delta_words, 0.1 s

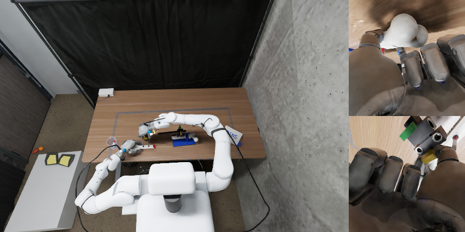R -237 1271 627, 4 99 16, 96 1 -29, 28, tips -62 -145 232, -59 -182 233, -30 -144 134, -9 -147 131, 10 -154 123. L -287 1374 585, 51 85 12, -8 -10 99, 25, tips -60 151 223, -61 188 225, -30 153 127, -9 155 123, 10 161 115. Camera 1392, -1 84 54, 100 1 0

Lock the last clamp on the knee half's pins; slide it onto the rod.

R left 2 up 12 near 18 tipaway 1 ccw 9 tipleft 1 close 28 L right 0 tipaway 0 close 25i500499500
